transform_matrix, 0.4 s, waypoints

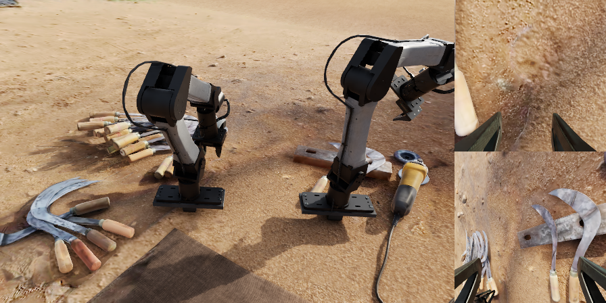R 233 -386 276, 61 28 -74, -46 -64 -62, 97. L 189 173 97, 22 -5 -98, -19 -98 1, 49. Camera -742 54 701, 84 6 -54, 7 -100 0
right matrix: 0.647 -0.461 0.608 0.233 -0.718 -0.635 0.283 -0.386 0.256 -0.620 -0.742 0.276; gripper: 0.097
left matrix: 0.957 -0.192 0.216 0.189 -0.185 -0.981 -0.053 0.173 0.222 0.011 -0.975 0.097; gripper: 0.049

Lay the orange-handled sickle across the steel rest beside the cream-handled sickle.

right matrix: 0.647 -0.460 0.608 0.233 -0.718 -0.635 0.283 -0.386 0.256 -0.620 -0.742 0.276; gripper: 0.098
left matrix: 0.964 -0.185 0.192 0.188 -0.180 -0.983 -0.044 0.268 0.197 0.007 -0.980 0.095; gripper: 0.050
